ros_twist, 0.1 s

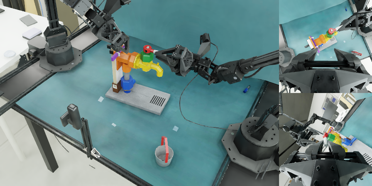R 9 -74 251, -6 100 6, 47 8 -88, 15. L -77 38 298, 52 -21 -83, -35 -94 1, 68. Camera -682 -439 796, 61 40 -69, 55 -84 0

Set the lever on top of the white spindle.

right_twist: {linear: {x: -0.006, y: -0.001, z: -0.022}, angular: {x: -0.05, y: 0.04, z: 0.03}}
right_gripper: {position: 0.034}
left_twist: {linear: {x: 0.000, y: 0.000, z: 0.000}, angular: {x: 0.00, y: 0.00, z: 0.00}}
left_gripper: {position: 0.068}
